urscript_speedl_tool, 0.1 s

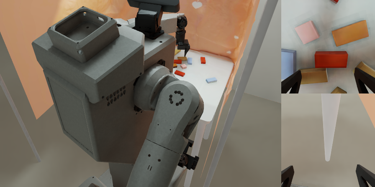R 241 1104 749, 40 61 68, 86 0 -51, 89. L 236 856 1317, 0 99 -14, -100 1 3, 76. Base. Head 22 52. Camera 912, 0 67 74, 100 0 0

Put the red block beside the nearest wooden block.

speedl(in_tool([0.000, 0.000, 0.000, 0.00, 0.00, 0.00]), a=5) # right
rq_move(2) # right
speedl(in_tool([-0.013, 0.028, 0.028, -0.01, 0.02, 0.02]), a=5) # left
rq_move(36) # left
set_base([0.000, 0.000, 0.00])
set_head([0.00, 0.00])
